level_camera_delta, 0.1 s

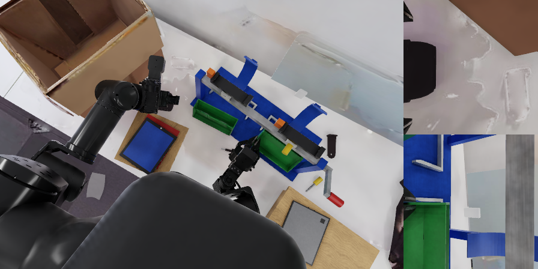R 192 904 160, 57 39 73, 79 0 -62, 3. L -150 930 328, 6 95 31, 99 -1 -16, 106. Camera 966, 0 98 20, 100 0 0

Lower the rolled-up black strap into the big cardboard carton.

R497505496500500500497 L500514499500500501501
